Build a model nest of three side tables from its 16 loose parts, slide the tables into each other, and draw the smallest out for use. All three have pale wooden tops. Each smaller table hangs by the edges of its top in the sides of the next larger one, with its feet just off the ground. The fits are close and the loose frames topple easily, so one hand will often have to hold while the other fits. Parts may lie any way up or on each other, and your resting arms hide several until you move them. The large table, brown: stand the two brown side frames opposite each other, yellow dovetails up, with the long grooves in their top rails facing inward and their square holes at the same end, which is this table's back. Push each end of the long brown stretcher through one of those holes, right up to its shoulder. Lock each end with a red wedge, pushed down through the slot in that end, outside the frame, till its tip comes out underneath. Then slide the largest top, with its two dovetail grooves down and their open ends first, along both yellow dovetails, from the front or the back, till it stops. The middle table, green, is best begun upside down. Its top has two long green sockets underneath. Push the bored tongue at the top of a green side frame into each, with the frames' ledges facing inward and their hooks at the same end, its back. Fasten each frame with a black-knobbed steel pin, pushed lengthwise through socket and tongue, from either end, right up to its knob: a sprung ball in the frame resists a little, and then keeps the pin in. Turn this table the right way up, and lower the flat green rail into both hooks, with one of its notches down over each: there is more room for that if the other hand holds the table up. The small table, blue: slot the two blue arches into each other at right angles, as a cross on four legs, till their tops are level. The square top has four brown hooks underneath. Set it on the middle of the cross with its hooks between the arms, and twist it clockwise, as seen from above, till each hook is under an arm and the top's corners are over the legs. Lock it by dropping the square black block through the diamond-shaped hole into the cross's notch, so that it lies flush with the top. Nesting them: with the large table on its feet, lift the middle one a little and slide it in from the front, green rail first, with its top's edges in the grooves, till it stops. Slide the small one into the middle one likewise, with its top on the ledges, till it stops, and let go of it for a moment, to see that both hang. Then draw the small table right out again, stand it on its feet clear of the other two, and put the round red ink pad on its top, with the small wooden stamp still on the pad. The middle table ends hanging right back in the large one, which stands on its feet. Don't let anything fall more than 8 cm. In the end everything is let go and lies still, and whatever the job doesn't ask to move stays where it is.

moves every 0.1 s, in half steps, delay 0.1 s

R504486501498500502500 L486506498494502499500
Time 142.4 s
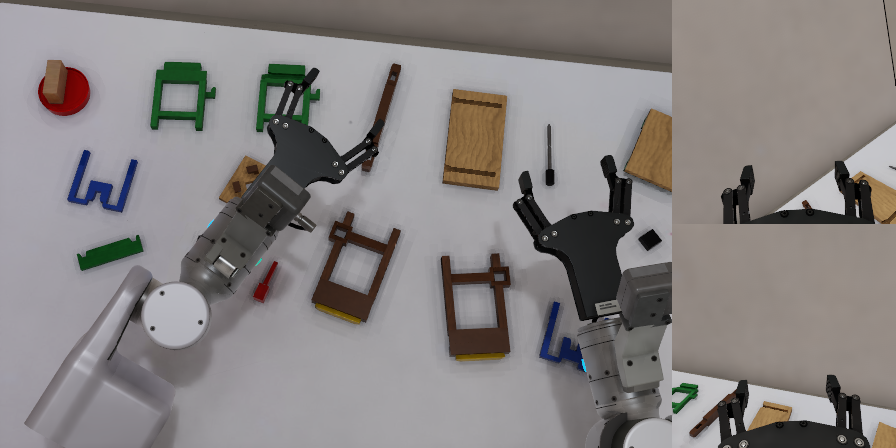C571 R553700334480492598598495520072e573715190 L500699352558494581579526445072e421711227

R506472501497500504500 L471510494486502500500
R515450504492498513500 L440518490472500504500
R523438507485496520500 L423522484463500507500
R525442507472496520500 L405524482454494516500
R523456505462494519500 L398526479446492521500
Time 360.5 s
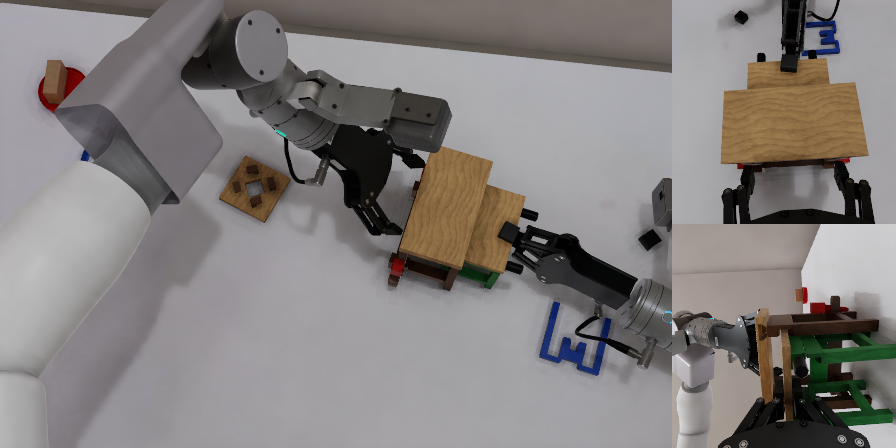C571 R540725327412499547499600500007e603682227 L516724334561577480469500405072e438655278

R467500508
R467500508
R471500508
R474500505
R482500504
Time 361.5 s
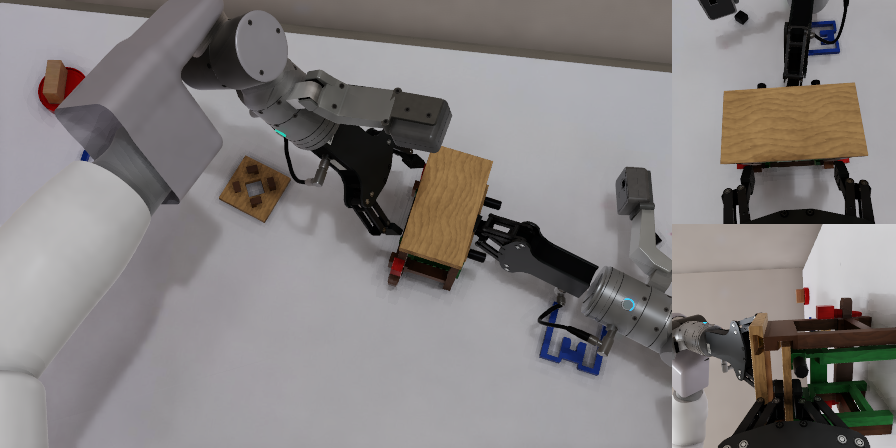C571 R530725330412499547499600500007e600684230 L516724334561577480469500405072e438655278

R496500499
R496500499
R496500499
R496500499
R496500499
R496500499
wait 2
R498500500498500500514 L496496501
R500500498498500500507 L492490503
L482480504502502500500
R506502499 L475472509
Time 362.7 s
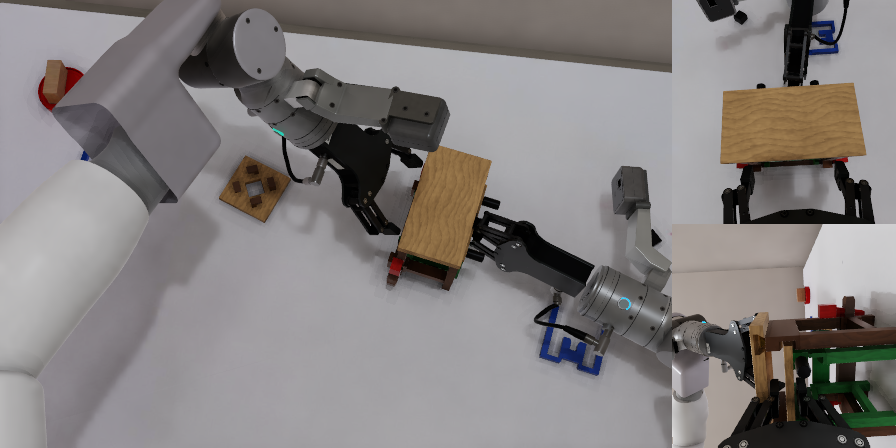C571 R529725330412499547499600500014e600684229 L515723334561577480469500405072e437654278

R514502498 L455476512509508505500
R519504493 L443480512515516508500
R529504488 L421496511524524515500
R536502481 L406510508531534520500
R543504478505498493500 L394520508537540521500e460456489
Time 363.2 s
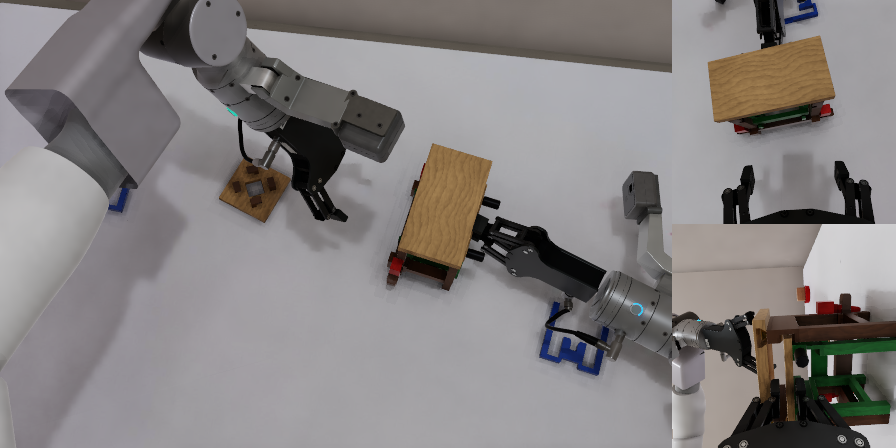C571 R533724328412499547499600500013e602683228 L500720336551584483453510412072e431649277

R543508474511494489500 L390526509541544523500e449452483
R539510475519488477500 L379530504542544529500
R536510479528484468500 L387526503540544525500
R530508484537478463500e507484505 L391526502539546523500
R524512483545474458500e505482507 L391526502539546523500
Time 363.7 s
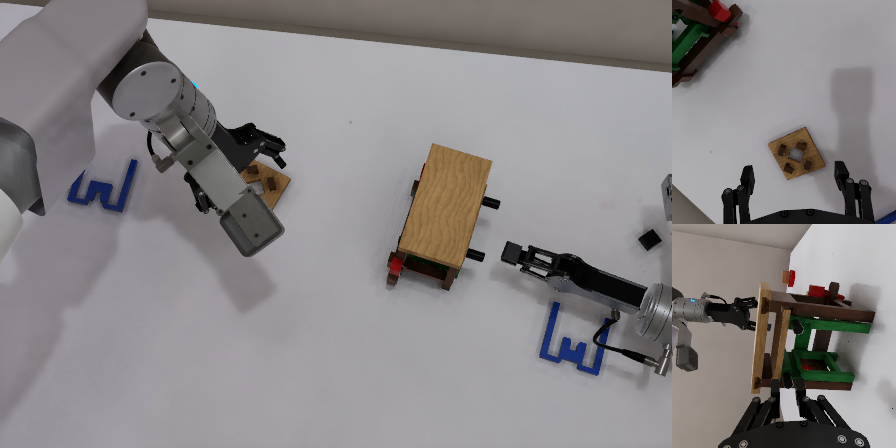C571 R542727320407509536517597519013e606678226 L471727339527596502419524447072e417640271

R522504487549472461500 L393526498539544523500
R522506483547468461500 L393526498539544523500
R522510485547466461500 L395528496539546523500
R522510485550464463500 L395528498539546523500e424524429
R522508485548462465500 L409526496533538518500e434526432
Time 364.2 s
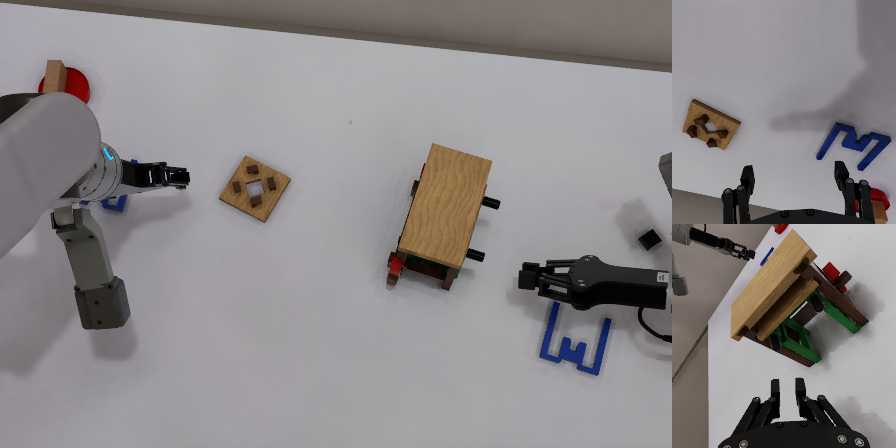C571 R546730315407531517534567566013e606673229 L441734341511594533401513496072e399638258

R520510483548460465500 L425524494528532514500
R518508485546458468500 L447516497521522509500
R516506484544456468500 L463516493513514506500
R516506486544454468500 L484508498506506503500
R516506484544452470500 L494504497
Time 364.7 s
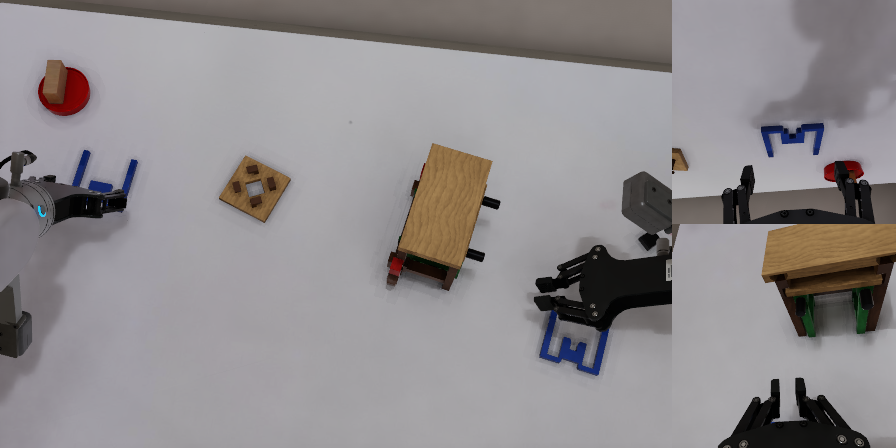C571 R551733310417556500514521597013e607666232 L426738341510586549402500520072e389642246

R518506483540452468500 L500500500
R518506485538452467500
R516504486538450467500
R518504483538450467500e508450503
R516504484536450465500e508448501
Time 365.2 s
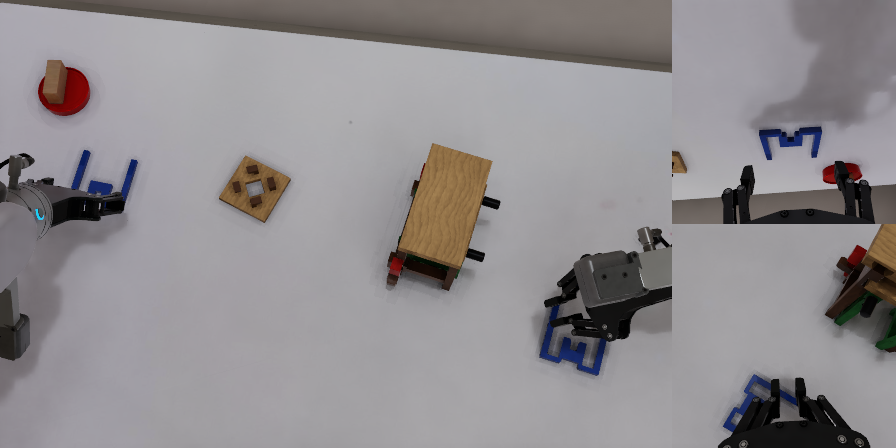C571 R555735306440580492469486594013e608659233 L425739341510586549402500520072e389642246

R520506481533448461500
R514504482531448462500
R514502482529450462500
R512502482529450460500
R512504482529450458500
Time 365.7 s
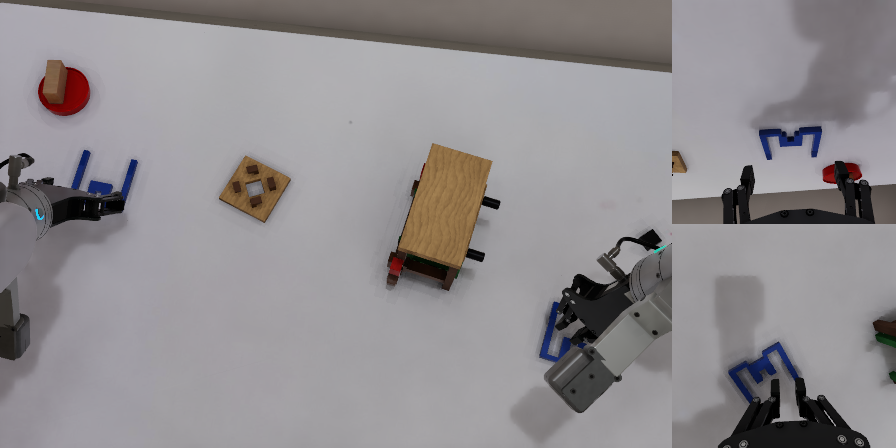C571 R560737302477597499424482563013e610650232 L425739341510586549402500520072e389642246

R508504483525458462500
R508504483520466467500e501476496
R506502487513476476500e500476500
R505500493510484485500
R504500497505492493500
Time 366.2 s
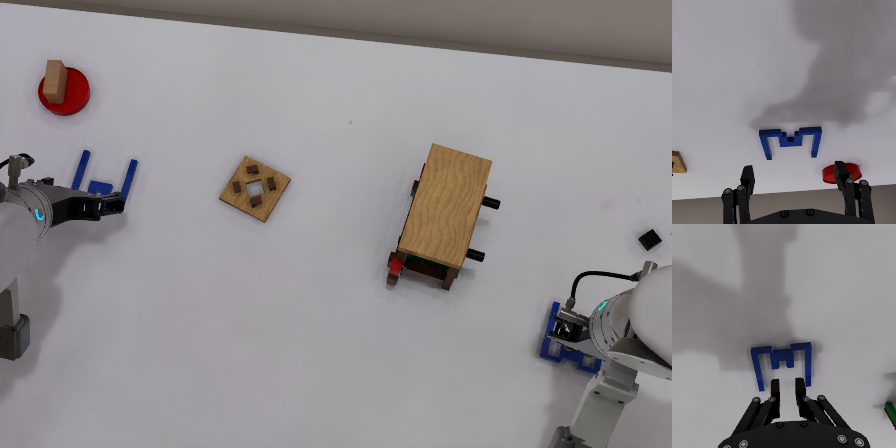C571 R563738298504599515406499533013e611645231 L425739341510586549402500520072e389642246

hold
R504500501
R504500501
R504500501
R504500501
R504500501
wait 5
R500504500500500500540 L500508502
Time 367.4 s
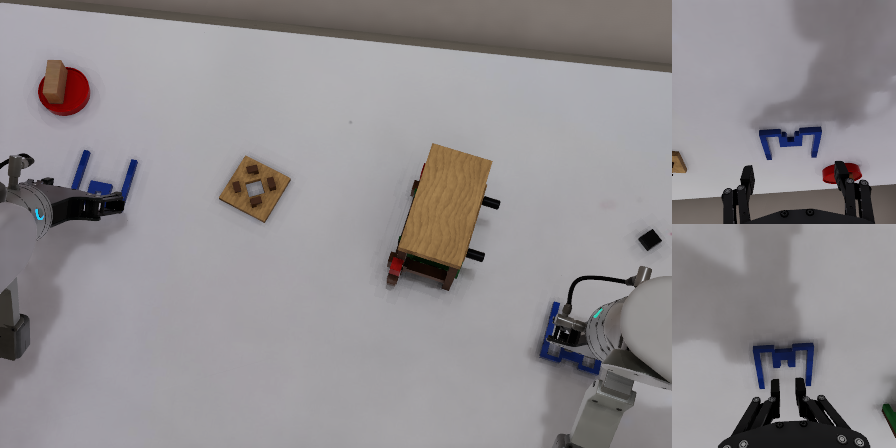C571 R563738298505599516405500531013e611645231 L425739341510586549402500520072e389642246

R500510502500500500540 L503514506
R500516502500500498540 L503524510
R500522502500500498527 L504530512
R498524502500500500514 L501530510
R500524502500500500505 L501526510
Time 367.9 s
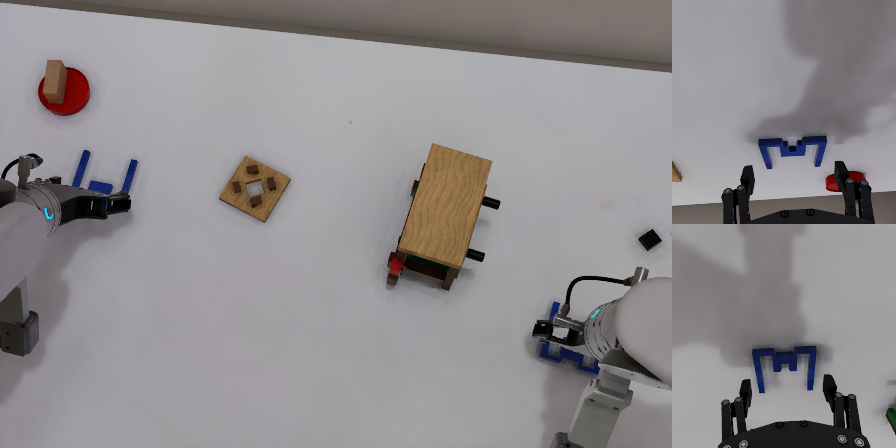C571 R563741299506598517405500531068e611646232 L426743343511586550402500520072e391644249

R500526502 L501522510
R500528502 L501518508
R500524502 L501512506
R498522502 L501508504
R498516502 L500504502
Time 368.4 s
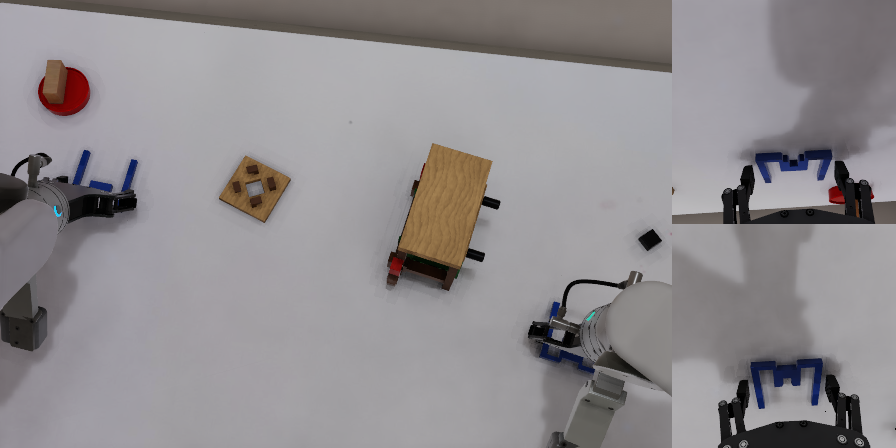C571 R564747300506598517405500531071e610648233 L427747345510586550402500520072e393645252

R498510498
R498504500
hold
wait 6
L500500500500500500460
L500500500500500500460
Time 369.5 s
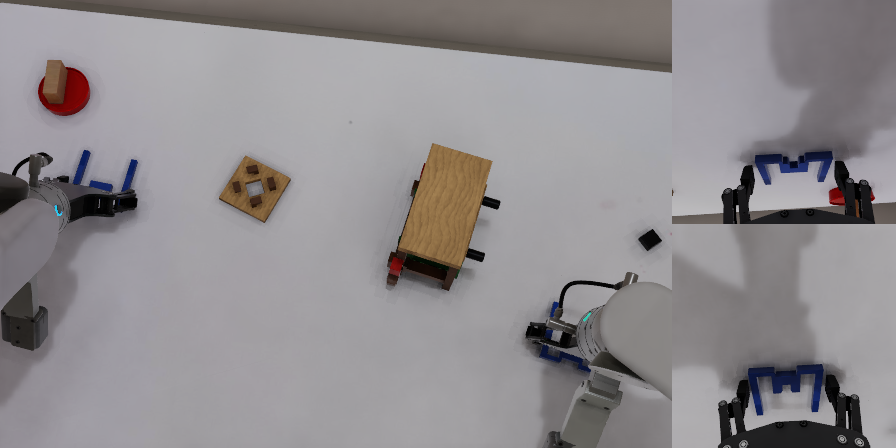C571 R564749300506598517405500531071e609649234 L427748346510586549402500520069e393645253

L500500500500500500460
L500500500500500500460
L500500500500500500460
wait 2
L500494500
L500486500
L507474495495494495490
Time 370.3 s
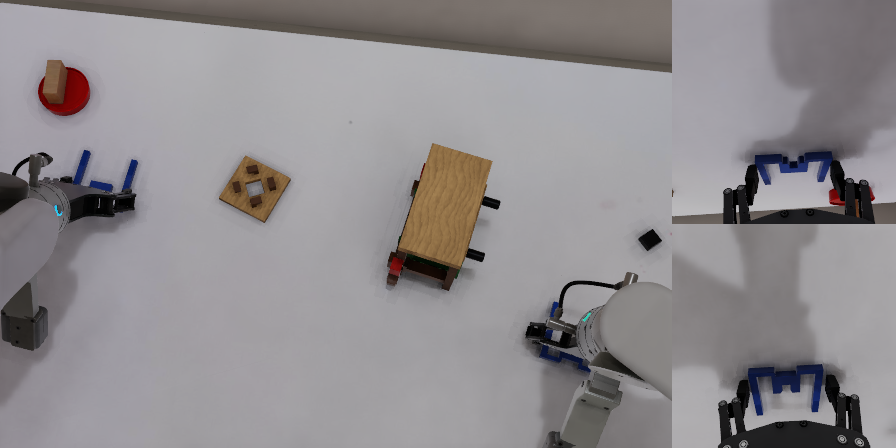C571 R564749300506598517405500531071e609649234 L427747345510586549402500520065e393645252

L515464492493488491490
L530456486485480482490
L543454476478472475490
L555458473473462467490
L566464465471456462490
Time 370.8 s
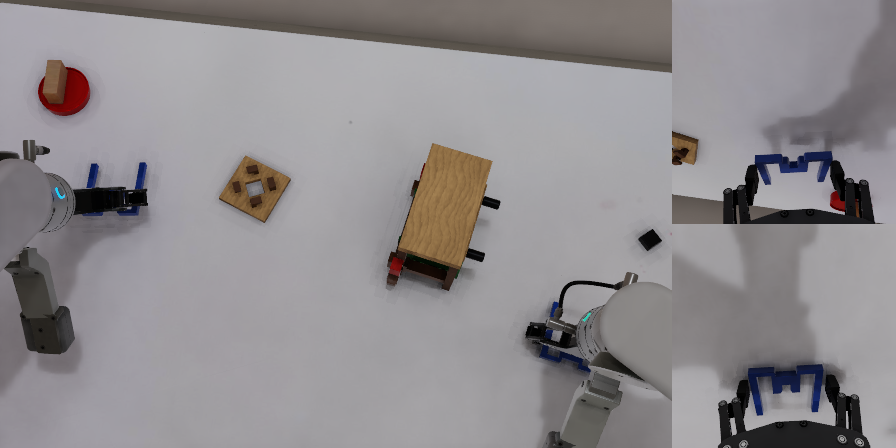C571 R564749300506598517405500531071e609649234 L434740339517591537402519499065e393643251

L564470463469454462490
L563474461467454462490
L563478459467456462490
L565484457466456460490
L565488455466454460490
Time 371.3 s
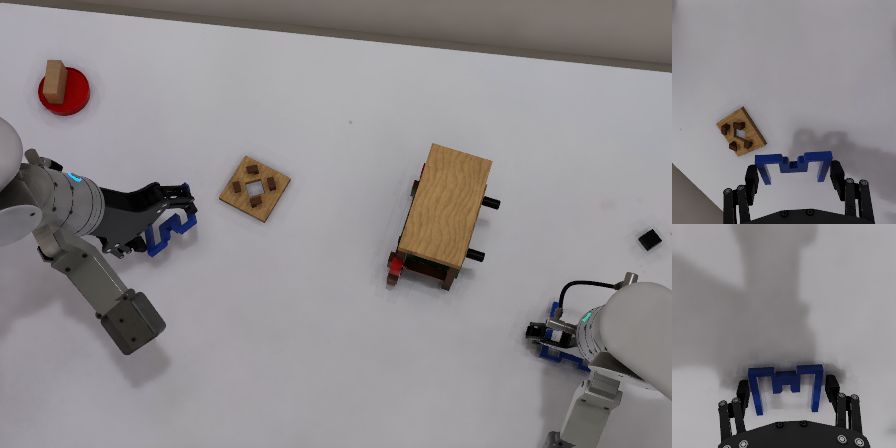C571 R564749300506598517405500531071e609649234 L453733328539590520426544449065e392643250

L563490455465454462490
L564492453464456460490e482526474
L564492453466456460490e480528470
L566496449464454460490
L568498451464456460490
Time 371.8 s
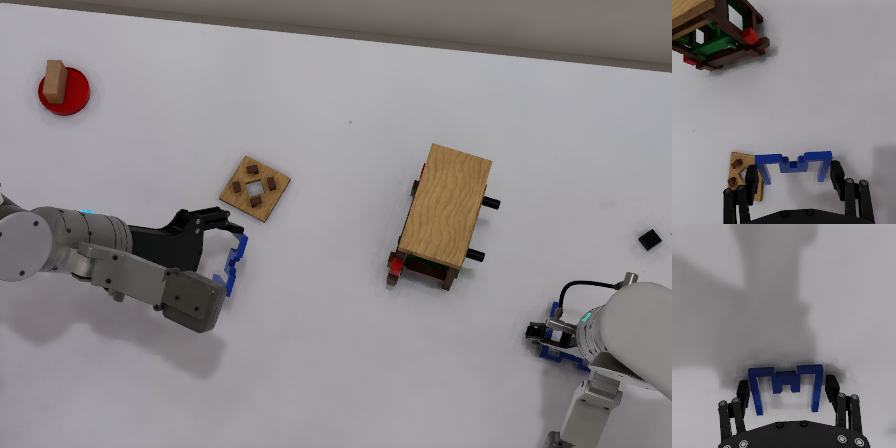C571 R564749300506598517405500531071e609649234 L470730317564575516475540412065e388648245

L568502449464456460490
L566504449464454460490
L560512452469462464490
L552520455472468469490
L536524467479478479490
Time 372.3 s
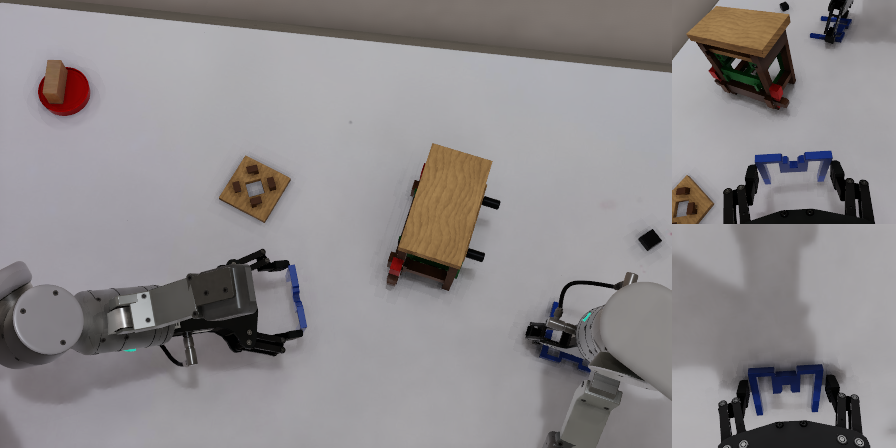C571 R564749300506598517405500531071e609649234 L487730308579555526524511404065e385653240

L527526474486488486490
L513520488493494493490
L505518491
L500508500
hold
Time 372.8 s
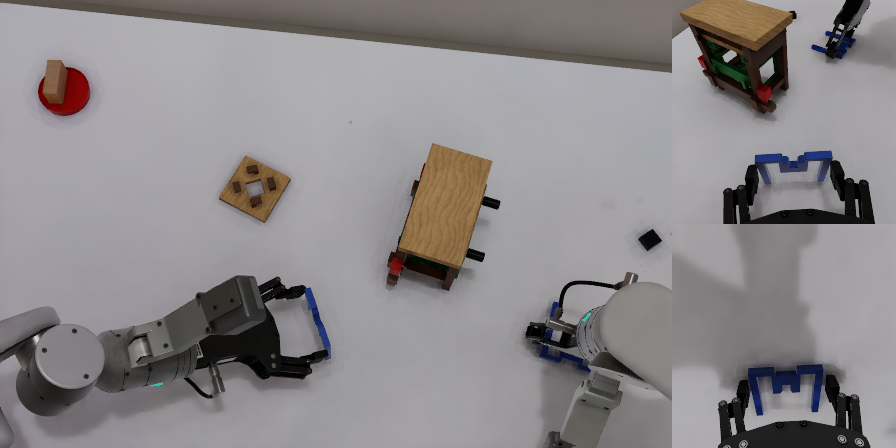C571 R564749300506598517405500531071e609649234 L491735304582550529533500406065e386656241

hold
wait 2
L500502500
L500506500500500502490
L498510498
L498510498
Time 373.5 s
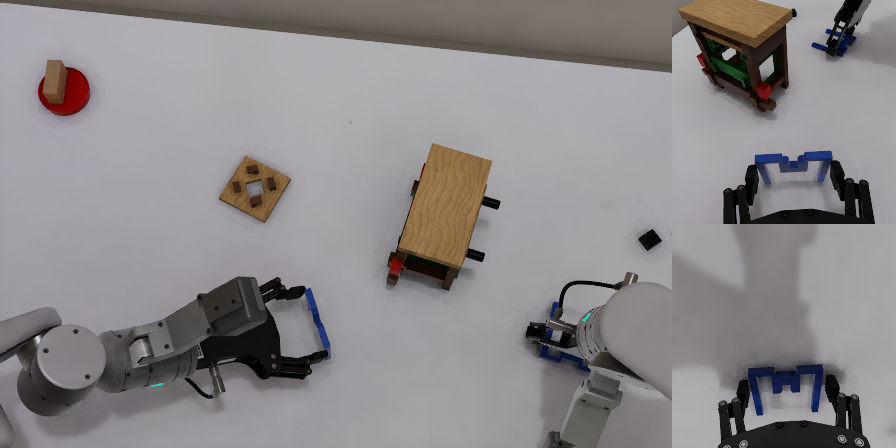C571 R564749300506598517405500531071e609649234 L491736303581551529533500406065e386656241

L500508500
L500506500
hold
hold
hold
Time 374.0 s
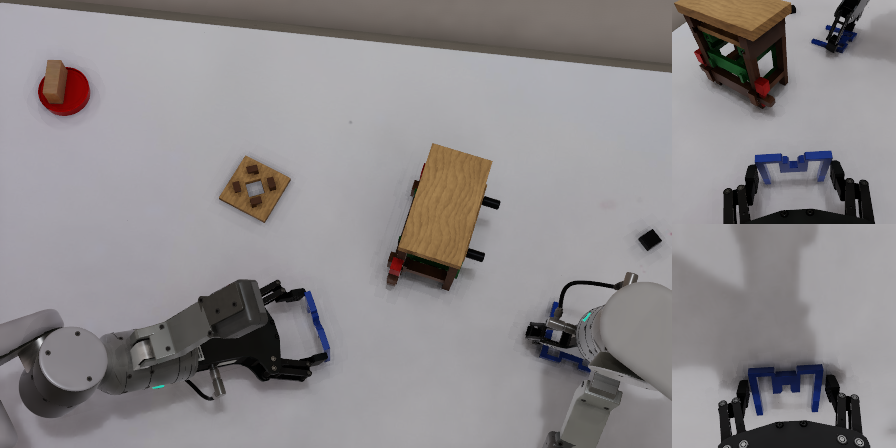C571 R564749300506598517405500531071e609649234 L491738303581551529533500406065e387657242

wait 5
R500500500500500500460 L500500500500498502514
R500500500500500500460 L500500500500498502509
R500502498500500500460 L500500498500500500507
R500502498500500500460
R500502498498500500460
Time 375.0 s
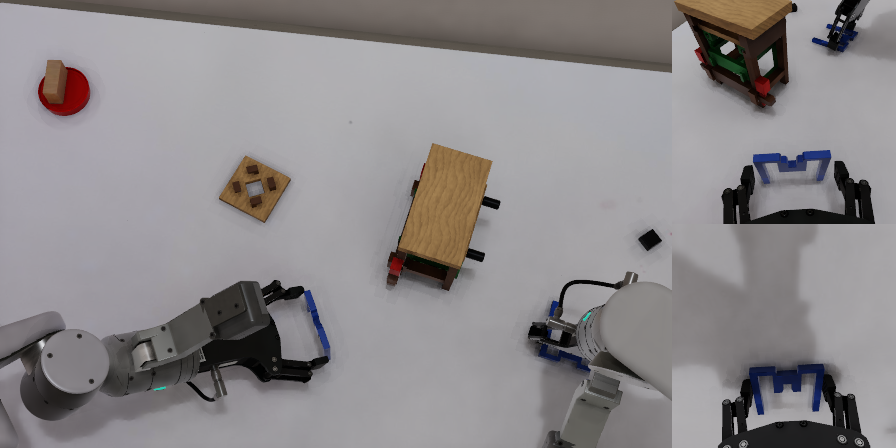C571 R564749300506598517405500531065e609649234 L491738303581551529534501406072e387657242

hold
hold
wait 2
R500494498 L494496499
R500488498 L489492495
R502474498501506506490 L479484493
